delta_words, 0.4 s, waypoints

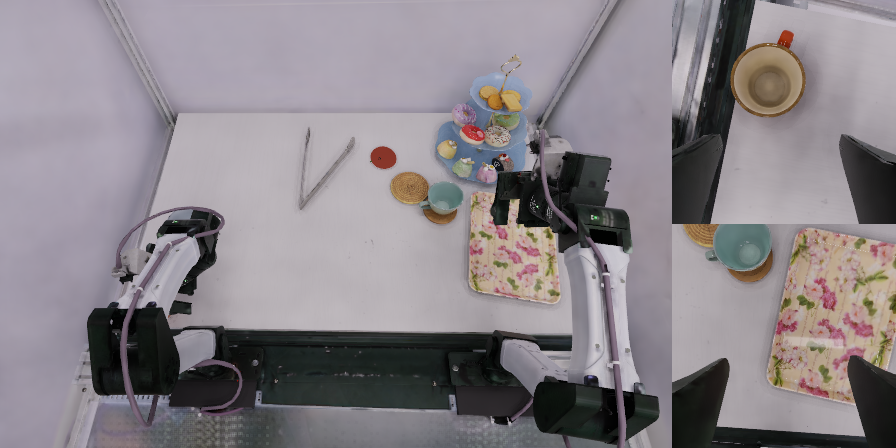R 344 688 433, -5 68 73, 100 2 5, 86. L -394 840 324, -77 63 -11, -18 -5 98, 86. Camera 941, -2 86 50, 100 2 0

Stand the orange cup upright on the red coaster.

R right 9 down 11 tipnear 3 cw 4 tipright 1 close 1 L left 6 up 6 near 12 tipnear 4 cw 1 tipleft 3
